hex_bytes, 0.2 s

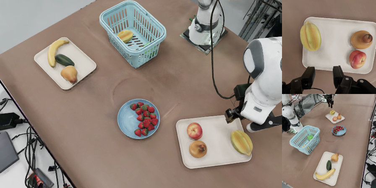R 366 777 291, 1 100 1, -97 1 -24, 35. Camera 966, 0 89 45, 100 0 0

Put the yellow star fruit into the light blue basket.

8DE7288B78167FC74871B
